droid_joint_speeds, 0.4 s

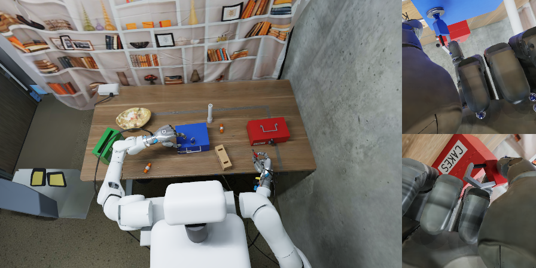R joints -113 -27 8 -121 3 7 -38, 355 -360 114, 80 43 -41, -41 90 14, 6, tips -49 -153 231, -49 -164 229, -27 -142 136, -6 -143 132, 16 -145 129. L joints 39 40 18 -77 57 -67 13, 459 66 148, 5 -60 -80, 61 -62 50, 37, tips -50 146 227, -49 193 228, -21 153 127, 0 156 123, 20 157 118. Camera -143 -14 1345, 47 -3 -88, -8 -100 -1

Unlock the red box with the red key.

[0.06, 0.10, 0.07, -0.16, 0.04, -0.58, -0.17, 1.00, 0.000, 0.000, 0.000, 0.000, 0.000, 0.000, 0.000, 0.000, 0.000, 0.000, 0.000, 0.000, 0.000, 0.000, 0.000, -0.30, 0.20, 0.26, -0.22, 0.42, -0.11, 0.16, 0.58, 0.000, 0.000, 0.000, 0.000, 0.000, 0.000, 0.000, 0.000, 0.000, 0.000, 0.000, 0.000, 0.000, 0.000, 0.000]
